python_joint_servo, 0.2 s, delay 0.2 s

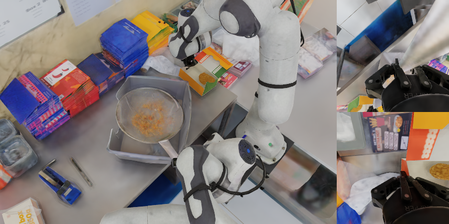R joints 26 17 -31 -143 14 156 -104, 461 -386 46, 0 -6 -100, -100 8 0, 2. L joints -41 -55 -67 -174 -22 129 -36, 111 68 159, 51 19 -84, 47 75 46, 31. Camera -115 354 1098, 37 -38 -85, -72 -69 0
right.servo_j([0.446, 0.297, -0.549, -2.491, 0.244, 2.727, -1.816])
right.gripper.move(0.002)
left.servo_j([-0.713, -0.955, -1.167, -3.030, -0.391, 2.243, -0.635])
left.gripper.move(0.031)

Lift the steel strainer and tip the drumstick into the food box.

right.servo_j([0.409, 0.337, -0.512, -2.473, 0.279, 2.739, -1.864])
right.gripper.move(0.000)
left.servo_j([-0.682, -0.920, -1.209, -3.040, -0.439, 2.336, -0.645])
left.gripper.move(0.000)
